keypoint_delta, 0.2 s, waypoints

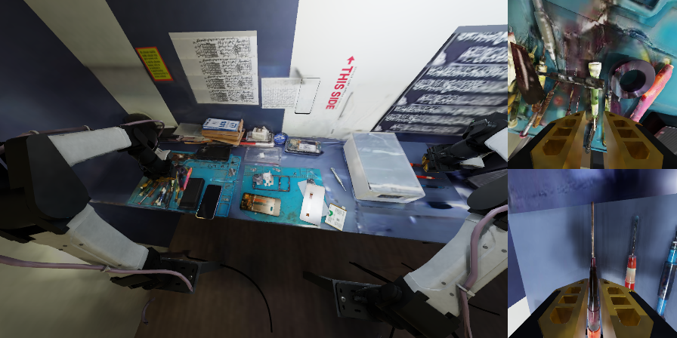R 676 518 315, 26 94 22, -13 26 -96, 10. L -391 518 288, 0 100 -3, 98 1 20, 20. Camera 554, -5 85 53, 100 5 0

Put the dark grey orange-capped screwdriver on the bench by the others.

R498505499501503491503498511 L500511496498500497506500500
